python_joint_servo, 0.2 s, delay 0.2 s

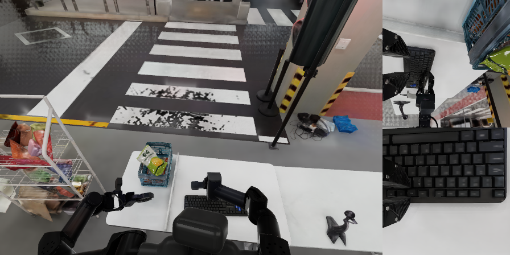R joints -61 -16 90 -72 1 54 54, 475 -77 39, 4 0 -100, 100 5 4, 14. L joints 12 68 1 -93 116 57 -12, 375 290 214, 39 -77 -51, 9 -52 85, 24. Camera -101 31 1332, 69 3 -72, 6 -100 2
right.servo_j([-1.072, -0.273, 1.575, -1.252, 0.017, 0.939, 0.944])
right.gripper.move(0.014)
left.servo_j([0.211, 1.195, 0.017, -1.622, 2.032, 0.997, -0.215])
left.gripper.move(0.024)

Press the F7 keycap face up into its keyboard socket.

right.servo_j([-1.073, -0.280, 1.575, -1.247, 0.017, 0.927, 0.943])
right.gripper.move(0.002)
left.gripper.move(0.023)
